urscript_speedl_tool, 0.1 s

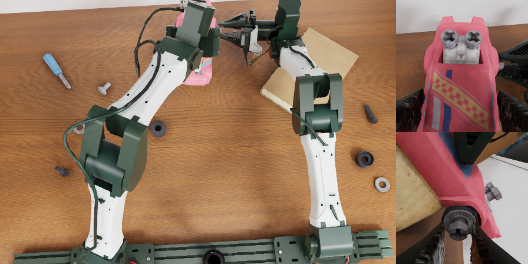R 59 787 585, -100 2 5, 0 -84 54, 33. L -18 740 530, 5 70 71, 100 0 -7, 85. Camera 886, -1 94 33, 100 1 0

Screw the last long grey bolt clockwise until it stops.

speedl(in_tool([0.004, 0.020, -0.005, -0.04, -0.06, -0.02]), a=5) # right
rq_move(163) # right
speedl(in_tool([0.000, 0.000, 0.000, 0.00, 0.00, 0.00]), a=5) # left
rq_move(53) # left
